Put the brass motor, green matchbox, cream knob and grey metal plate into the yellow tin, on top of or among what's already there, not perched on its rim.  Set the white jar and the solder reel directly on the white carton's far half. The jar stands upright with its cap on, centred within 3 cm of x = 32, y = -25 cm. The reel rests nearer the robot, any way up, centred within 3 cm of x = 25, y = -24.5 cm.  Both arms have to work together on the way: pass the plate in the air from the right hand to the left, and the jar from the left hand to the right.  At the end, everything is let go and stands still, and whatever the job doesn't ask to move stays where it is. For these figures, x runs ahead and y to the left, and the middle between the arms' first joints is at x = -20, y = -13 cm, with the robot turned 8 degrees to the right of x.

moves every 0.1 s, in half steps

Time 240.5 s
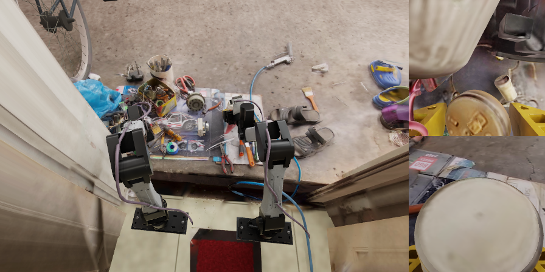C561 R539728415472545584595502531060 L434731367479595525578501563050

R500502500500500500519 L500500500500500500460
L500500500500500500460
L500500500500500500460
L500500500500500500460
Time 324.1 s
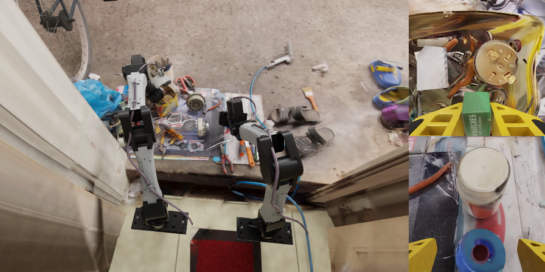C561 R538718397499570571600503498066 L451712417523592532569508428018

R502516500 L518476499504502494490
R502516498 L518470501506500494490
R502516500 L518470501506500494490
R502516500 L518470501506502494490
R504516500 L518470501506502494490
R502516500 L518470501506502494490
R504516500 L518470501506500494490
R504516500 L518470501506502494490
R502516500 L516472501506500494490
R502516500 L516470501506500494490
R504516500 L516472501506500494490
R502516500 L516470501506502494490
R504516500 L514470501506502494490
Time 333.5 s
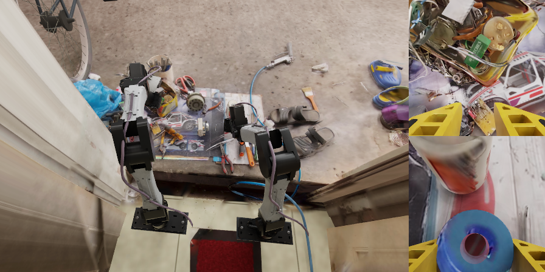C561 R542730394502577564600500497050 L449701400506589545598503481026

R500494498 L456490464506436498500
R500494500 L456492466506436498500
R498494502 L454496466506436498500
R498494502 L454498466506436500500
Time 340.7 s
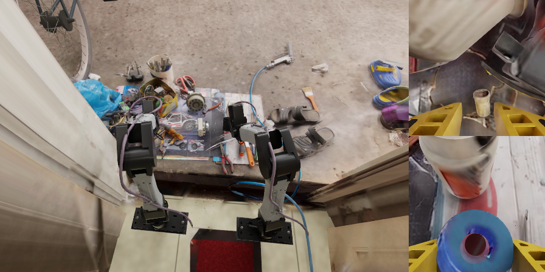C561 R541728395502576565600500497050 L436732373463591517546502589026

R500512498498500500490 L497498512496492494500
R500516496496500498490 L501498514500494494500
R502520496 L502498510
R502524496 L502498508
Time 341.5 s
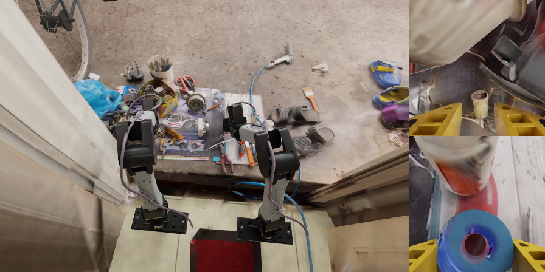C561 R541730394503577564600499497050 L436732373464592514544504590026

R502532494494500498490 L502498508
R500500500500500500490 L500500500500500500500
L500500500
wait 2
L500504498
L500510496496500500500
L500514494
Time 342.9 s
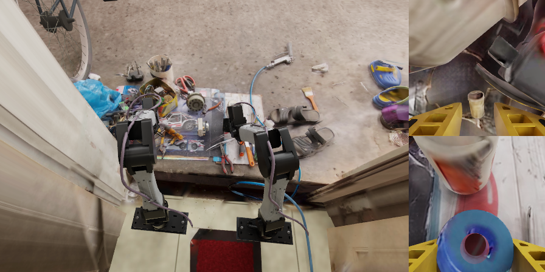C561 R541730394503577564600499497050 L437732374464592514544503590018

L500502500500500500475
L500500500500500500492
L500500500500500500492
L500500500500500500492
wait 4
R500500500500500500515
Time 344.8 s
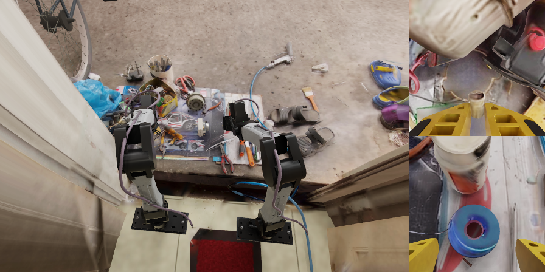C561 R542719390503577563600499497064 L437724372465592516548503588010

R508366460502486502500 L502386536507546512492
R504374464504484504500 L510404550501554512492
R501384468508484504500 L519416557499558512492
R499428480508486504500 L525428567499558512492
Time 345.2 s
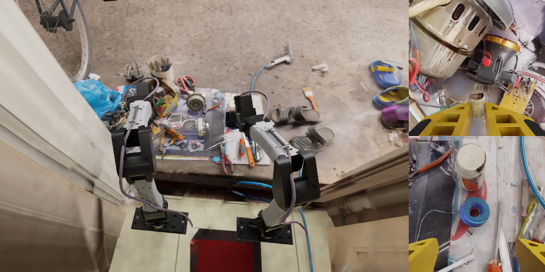C561 R542700383499577564600499502064 L437710380465591524566505575010

R500464492506490502500 L531442569495560512492
R500488500502492502500 L535458572491560512492
R502496500 L535466572489560513492
R502496500 L536468576490560510492
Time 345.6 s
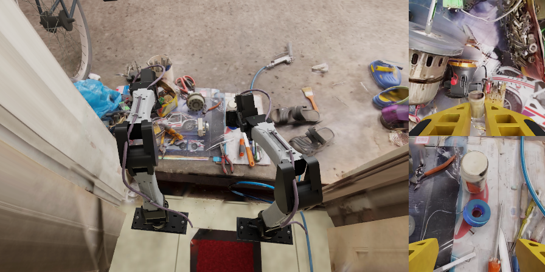C561 R542698382497576565600500504064 L441703392469590529583511555010

R502496500 L536468578490560510492
R504494500 L538470580492562510492
R504496500 L540472582494562510492
R504496500 L542476582494562510492
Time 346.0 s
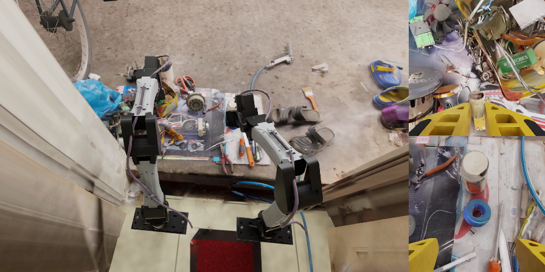C561 R542698382497576565600500504064 L446699405474591534594516530010

R504494500 L544478582494562510492
R504496500 L533484557498546508492
R504494500 L533492557498546508492
R504496500 L535496562496548508492
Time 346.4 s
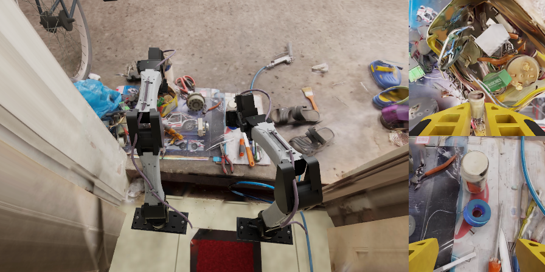C561 R542698382497576565600500504064 L450698415478591537598520508010

R504496500 L531498555498540506492
R504494500 L530520543498540506492
R504496500 L526526533498540506492
R504494500 L524524535500540506492
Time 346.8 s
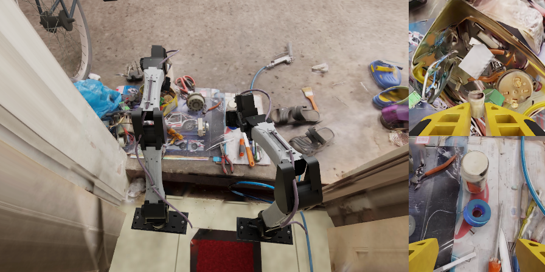C561 R542698382497576565600500504064 L453702422482591538597523491010

R504496500 L521516529500532504492
R504496500 L519516519502524504492
R504494500 L517514513502518502492
R504496500 L514516505500514502492
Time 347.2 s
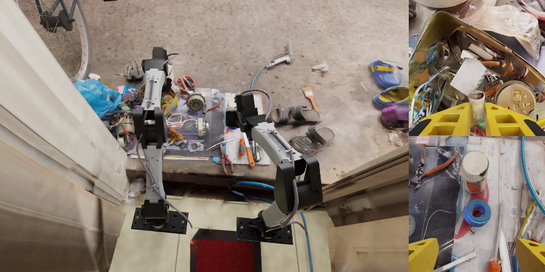C561 R542698382497576565600500504064 L454706425484591539595524482010

R504496500 L514514499500512500492
R504496500 L512516499500510500492
R504496500 L512512495500510500492
R504496500 L512500499502510500492
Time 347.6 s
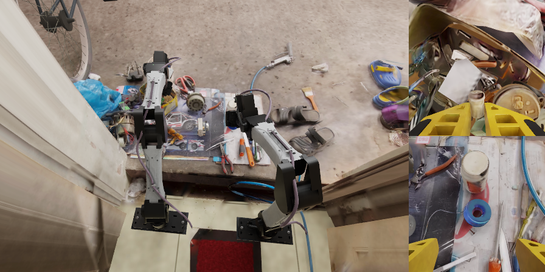C561 R542698382497576565600500505064 L454711425485591538595524480010

R504494500 L512494497504510500492
R502494500 L510484502506508500492
R500496500 L510480498504508500492
R500496500 L510466500506506500492
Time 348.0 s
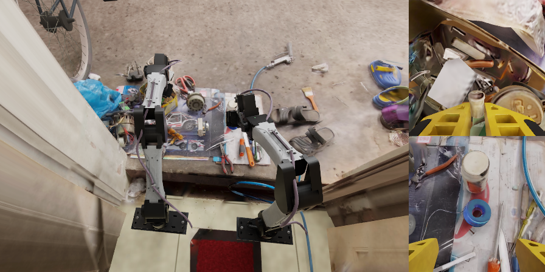C561 R542698382496576564600501506064 L454714425486592537595524478010

R502496500 L510466500506506500492
R502496500 L510466502506506500492
R502496500 L510466502506506500492
R502496500 L510466502506506500492
R502496500 L510466502508506500492
R502496500 L510466502508506500492
L510468502506506500492
L508468502506506500492
L508466502506506500492
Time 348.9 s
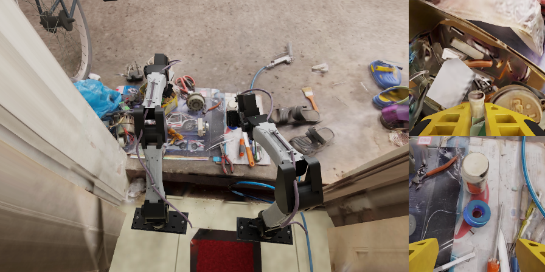C561 R542697382496576565600501506064 L454714425486592537595523478010

L508466502506504500492
L508466502508504502492
L508466504508504502492
L508466504508504502492
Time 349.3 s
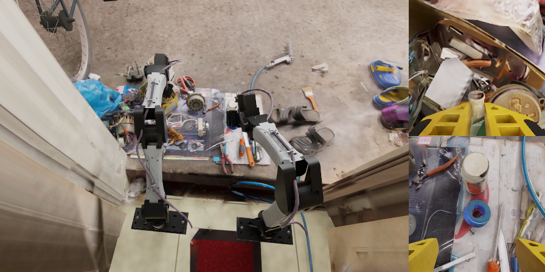C561 R542697382496576565600501506064 L454714425486592537595523477010

L506466502508504500492
L506466502508504502492
L506466502508504502492
L506466502508504502492
L506468502506504502492
L506466502506504500492
L504470502506504500492
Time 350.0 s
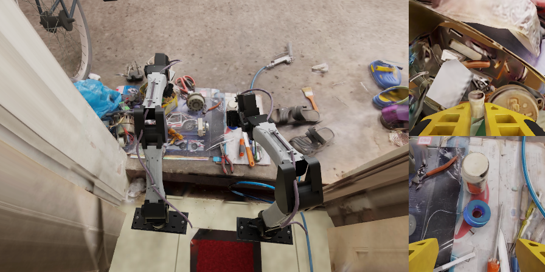C561 R542697382496576565600501506064 L455714425486592538594524477010

L504472502506502500492
L504472500506502500492
L504478500
L504486500502502500492
L504494500
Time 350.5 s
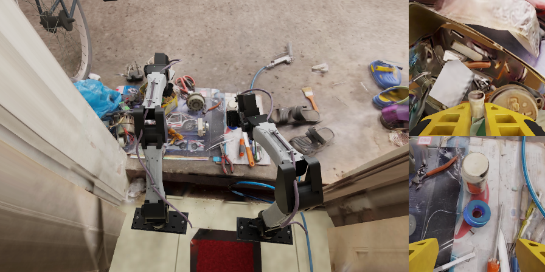C561 R542697382496576565600501506064 L455713425486591538594524477010

L504500500
L504506500498502500492
L504510498
L504514498
L504520498496502500492
L504524498494502500492
L504528498494502500492
L504532498492502500492
L504536496492502500492
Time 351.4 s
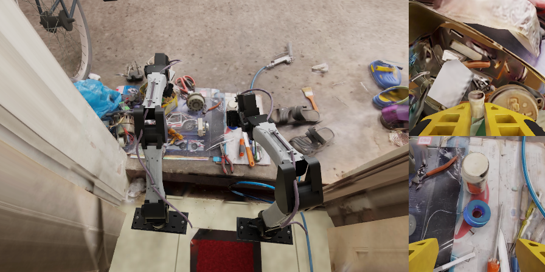C561 R542697382496576565600501506064 L455713425486591538594524477010

L504542498490502500492
L504546498490502500492
L504548498490502500492
L504544498490502500492
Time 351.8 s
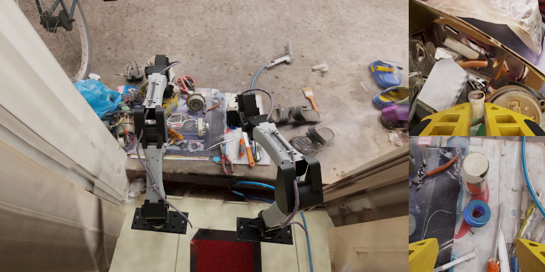C561 R542697382496576565600501506064 L455716425486592536594523477010

L502542498492502500492
L504546498490502500492
L504552496490502500492
L504556496488502501492
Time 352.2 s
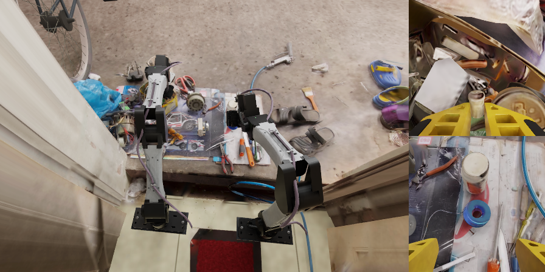C561 R542697382496576565600501506064 L455717425486592536594523476010

L504556494488502501492
L504562494488502501492
L500500500500500500492
hold
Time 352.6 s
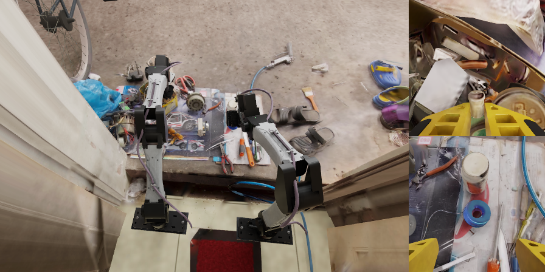C561 R542697382496576565600501506064 L455717425486592536594523476010

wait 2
L500502500500500500514
L500502500500500500508
L500504500500500500505
L504504500
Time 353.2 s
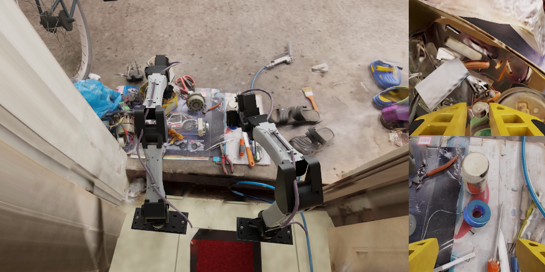C561 R542697382496576565600501506064 L454716425485592536594524477018

L504504498
L504504498
L504504498
L504504498
L504504498
L504504500
L504504500
L504504500
L504504500
L504504500
L504504500
L504504500
L504504500
L504504500
L504504500
L504504500
L504504500
L504504500
L504504498
L502504498
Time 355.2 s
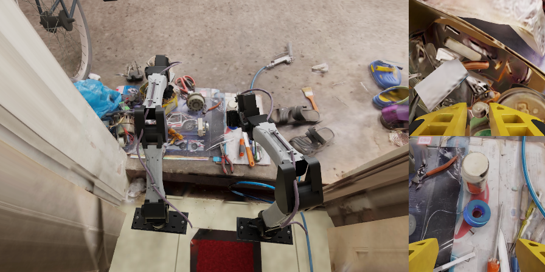C561 R542697382496576565600501506064 L454717425486592536594524477018

L502504498
L502504496
L502502498
L502504496
L502502498
L502502496
L502502498
L502502498
L502478500504500500500
L500456504508500500500
L502424500512500499500
L502392498518500499500
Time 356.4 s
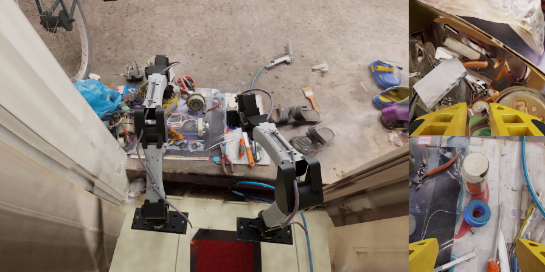C561 R542697382496576565600501506064 L455716424486592536594523477018

L502376492520490493500
L499372488517480487500
L499398484513468481500
L499426482511462477500
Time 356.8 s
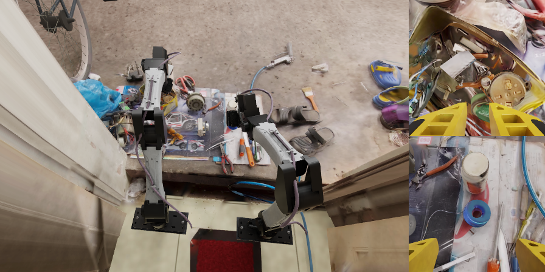C561 R542697382496576565600501506064 L456703422489592538597518484018

L499450468509460476500
L498458458509462478500
L498462454507466482500
L497468468507474488500
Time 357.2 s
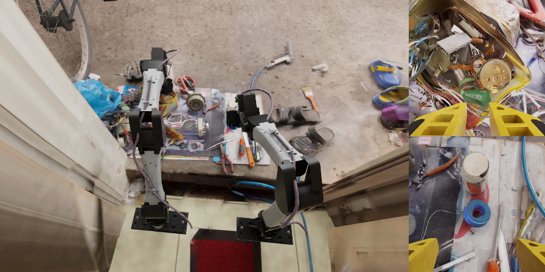C561 R542697382496576565600501506064 L458700416492592538600508500018

L493472476506480490500
L491476478504482492500
L491474478504484494500
L489470478506486494500
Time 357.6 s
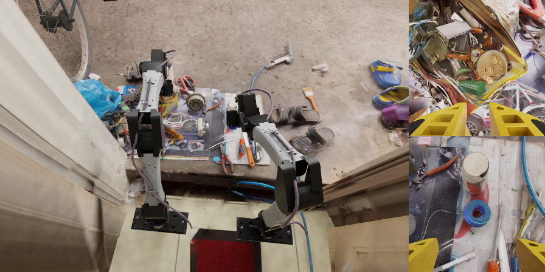C561 R542697382496576565600501506064 L459699412494593537600504506018

L489468480508486496500
L487468481508486496500
L487470481506486496500
L485474487506488498500
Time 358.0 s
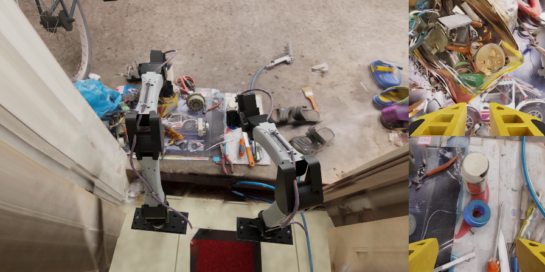C561 R542697382496576565600501506064 L459698409495593537599502510018

L486476493506490498500
L484478497504492500500
L484480497504492500500
L484478497504494500500
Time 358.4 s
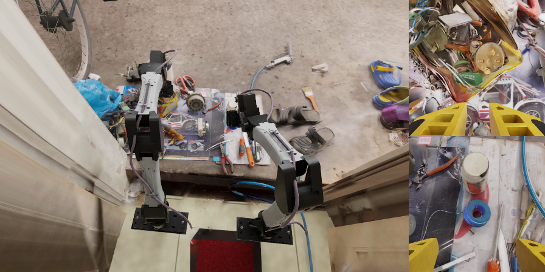C561 R542697382496576565600501506064 L459697409495592538599501511018

L484478497504494502500
L484478497504494502500
L484480497504494502500
L482478497504494502500
L484478497504494502500
L484478497504494502500
L484478497504494502500
L484478497504494502500
L484480497504494502500
L484480497504494502500
L486482499504496502500
L490488498
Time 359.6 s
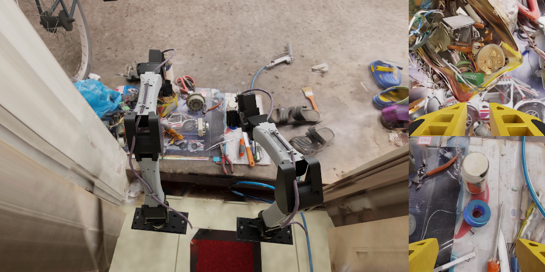C561 R542697382496576565600501506064 L459696409495592539599500512018

L490490498
L490492498
L490490498
L490492498
L490492498
L490492498
L490492498
L490492498
L492492498
L496496498
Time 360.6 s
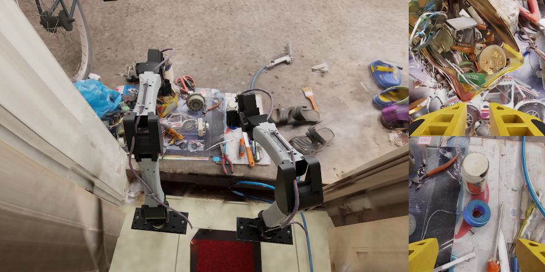C561 R542697382496576565600501506064 L458695409495592540599500513018

hold
hold
hold
hold
L498502500500498500540
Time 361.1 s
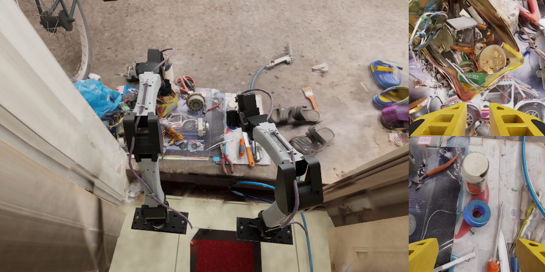C561 R542697382496576565600501506064 L458695409495592540599500513028

L498502500500498500540
L498500500500498500526
L498500500500500500508
hold
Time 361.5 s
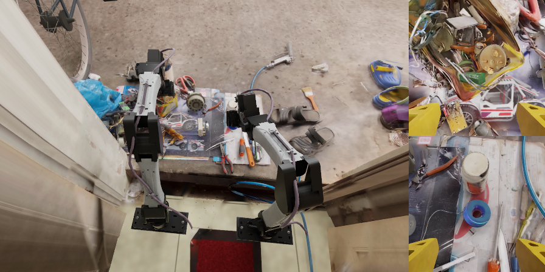C561 R542697382496576565600501506064 L458695409495592539599500514064

hold
hold
hold
hold
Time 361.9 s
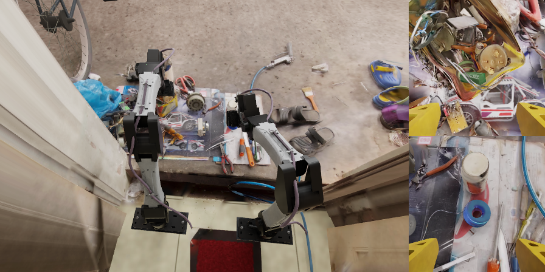C561 R542697382496576565600501506064 L458695409494592539599500514064

hold
hold
hold
hold
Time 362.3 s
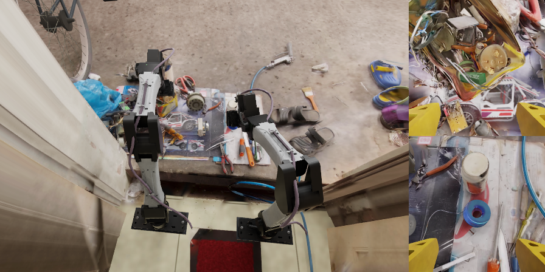C561 R542697382496576565600501506064 L458695409494592539599500514064

hold
hold
hold
hold
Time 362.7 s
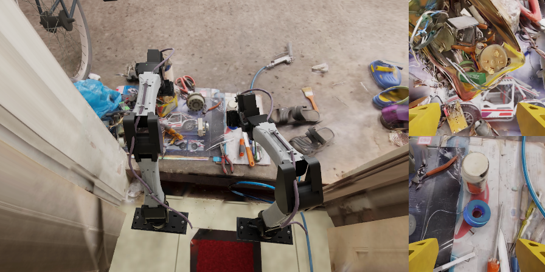C561 R542697382496576565600501506064 L458695409494592539599500514064

done
